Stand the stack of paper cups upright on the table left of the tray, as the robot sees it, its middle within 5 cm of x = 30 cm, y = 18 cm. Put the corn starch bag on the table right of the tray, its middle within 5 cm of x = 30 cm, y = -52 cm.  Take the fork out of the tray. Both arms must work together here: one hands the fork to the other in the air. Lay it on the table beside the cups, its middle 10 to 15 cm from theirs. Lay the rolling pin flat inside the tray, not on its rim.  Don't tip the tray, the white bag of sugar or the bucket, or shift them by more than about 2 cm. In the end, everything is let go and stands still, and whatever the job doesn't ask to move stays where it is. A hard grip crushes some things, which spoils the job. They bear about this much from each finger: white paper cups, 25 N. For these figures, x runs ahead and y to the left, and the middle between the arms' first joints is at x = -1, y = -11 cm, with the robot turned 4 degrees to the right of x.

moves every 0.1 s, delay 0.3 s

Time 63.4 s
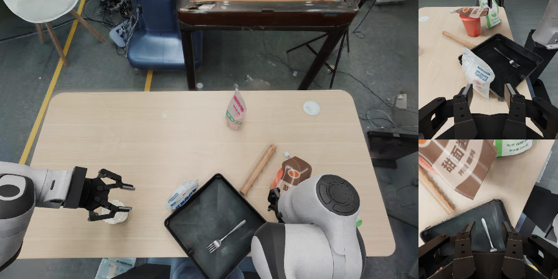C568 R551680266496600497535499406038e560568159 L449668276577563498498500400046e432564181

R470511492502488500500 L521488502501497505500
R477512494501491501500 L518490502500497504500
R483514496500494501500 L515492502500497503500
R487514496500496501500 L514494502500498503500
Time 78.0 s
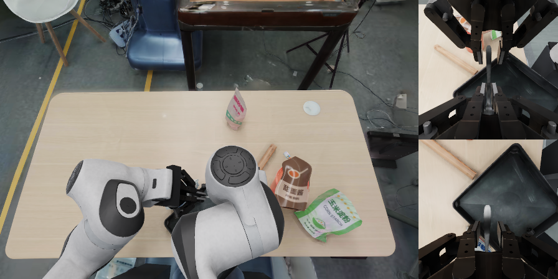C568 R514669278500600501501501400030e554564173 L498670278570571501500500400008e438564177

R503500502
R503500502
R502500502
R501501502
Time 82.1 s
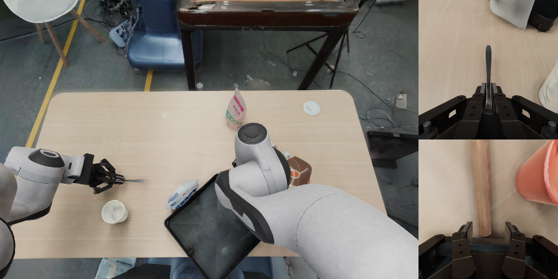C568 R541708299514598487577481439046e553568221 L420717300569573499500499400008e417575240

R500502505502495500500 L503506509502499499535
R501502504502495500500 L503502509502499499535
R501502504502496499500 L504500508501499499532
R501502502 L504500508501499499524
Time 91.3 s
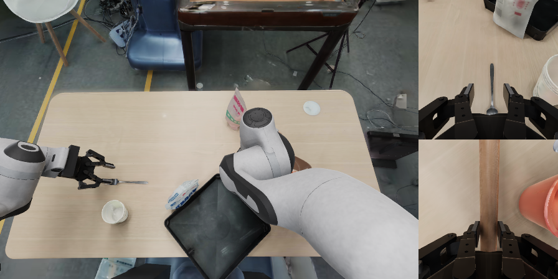C568 R545705309514598489580482443025e554569225 L415703302569572500501500400043e418571233

R499501503
R499501503
R499501503
R499501502
R499501502
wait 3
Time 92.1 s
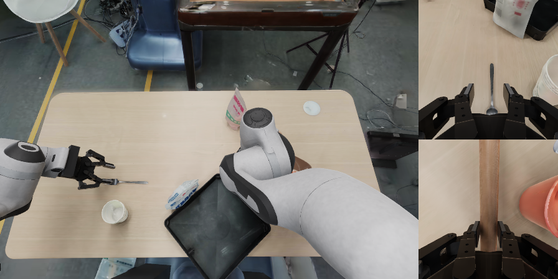C568 R545705310514598490580483443025e554569225 L415704302569572500501500400043e418571233

R496501497500499500490
R493501493500498500490
R485502484500495501490
R479501474501492502490
R474500465501489503490
R472497458502488503490
R472494454502487503490
R474492453502487503490
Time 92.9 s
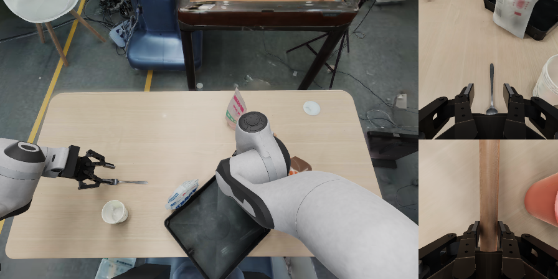C568 R540707307513599491583484446025e554569224 L415704302569572500501500400043e418571233

R476492452503487503490
R477492453503487503490
R478492452503487502490
R479493452503487502490
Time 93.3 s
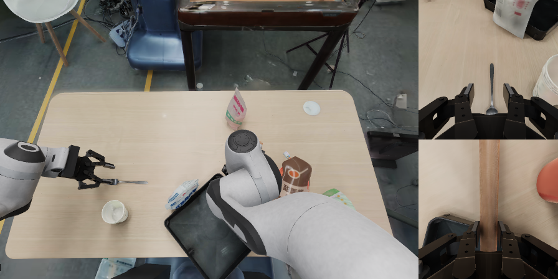C568 R531708296510599492589488457025e552566217 L415704302569572500501500400043e418571233

R480493452503487503490
R481493452503487503490
R482493451503487503490
R482494451503487503490
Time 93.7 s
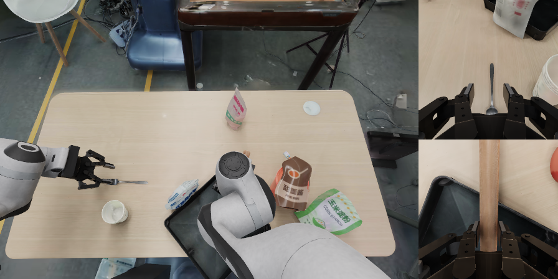C568 R523707283508600495594491468025e551564208 L415704302569572500501500400043e418571233

R483494451504487503490
R484494451504486503490
R486497453504487503490
R488500456504488503490
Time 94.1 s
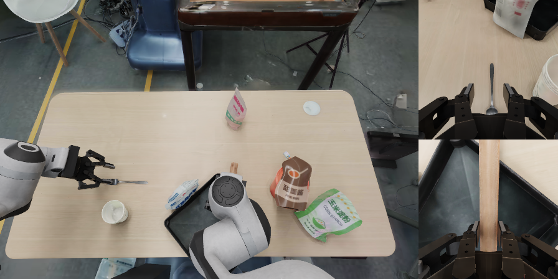C568 R518707271505600496598495479025e550562200 L415704302569572500501500400043e418571233

R493510466503491502490
R496519475503493501490
R499526485502495501490
R500531491500497501490
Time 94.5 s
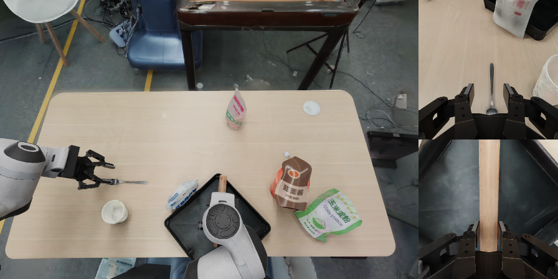C568 R512708257501600498600499492025e552562190 L415704302569572500501500400043e418571233

R499529494
R498526496
R499519498
R499512500
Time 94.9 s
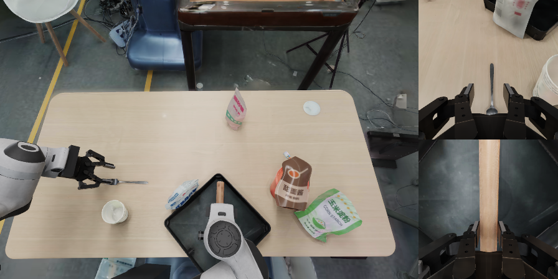C568 R512714252500600501600500495025e550562193 L415704302569572500501500400043e418571233

R498507501500499499526
R497503502500499499526
R496502502500500499526
R496502501500500499519
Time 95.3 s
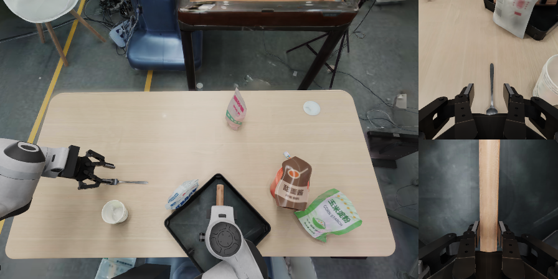C568 R513719251500600500600500496025e547563200 L415704302569572500501500400043e418571233

R497502500500500499511
R498502500
R499502500
hold
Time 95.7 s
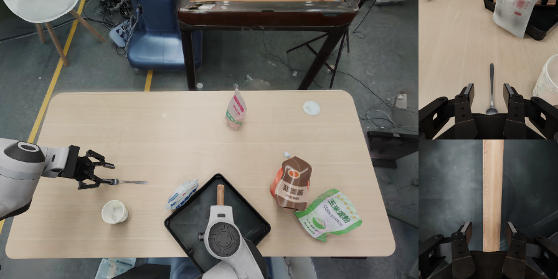C568 R512719252500600501600500497050e547563201 L415704302569572500501500400043e418571233

hold
hold
hold
hold
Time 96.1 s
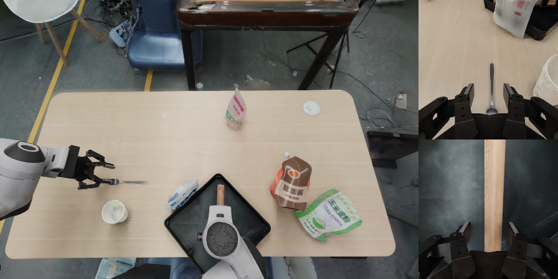C568 R512720252501600500600499497051e547563202 L415704302569572500501500400043e418571233

hold
R500494500
R500488500
R500472499
R501458498
R500445498
R500438497
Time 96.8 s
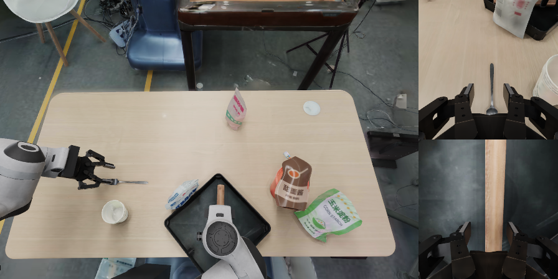C568 R512720252501600500600499496051e547563201 L415704302569572500501500400043e418571233

R501445495
R501456493501498502500
R501472491500498503500
R501485490499498503500
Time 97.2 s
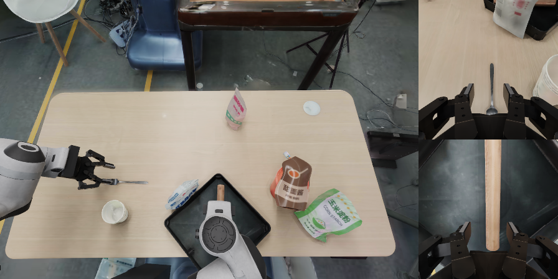C568 R511710253503600500600497495051e552562189 L415704302569572500501500400043e418571233

R501493489498498503500
R501497489497498503500
R500498488497498503500
R500498489498498503500
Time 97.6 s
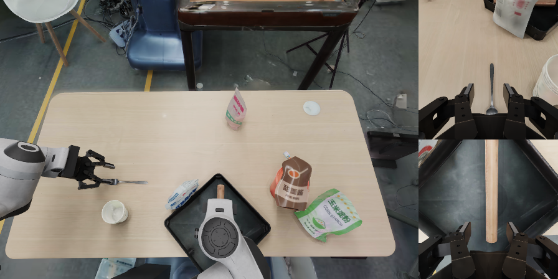C568 R511699255503600503600497495051e558563176 L415704302569572500501500400043e418571233

R500497491
R501497494
R501497496
R501498499
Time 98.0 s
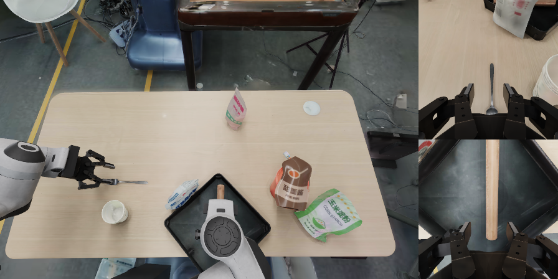C568 R511699253501600500600499496051e559563175 L415704302569572500501500400043e418571233

hold
hold
hold
hold
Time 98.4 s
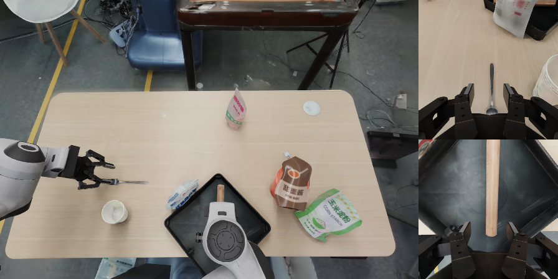C568 R512698251500600501600500497051e561564173 L415704302569572500501500400043e418571233

hold
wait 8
R499500502
R499500502
R499499502
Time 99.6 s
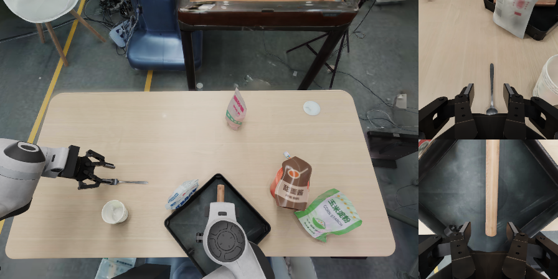C568 R512699251500600500600500497051e561564172 L415703302569572500501500400043e418571233

R499499502
R499499502
hold
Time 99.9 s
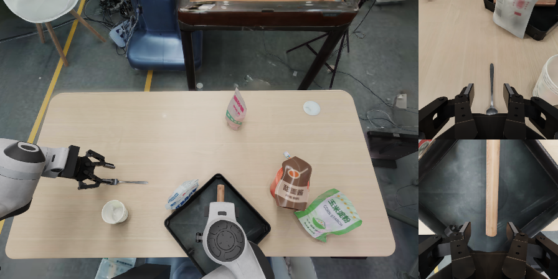C568 R512699251500600500600500497051e561564173 L415703302569572500501500400043e418571233

done
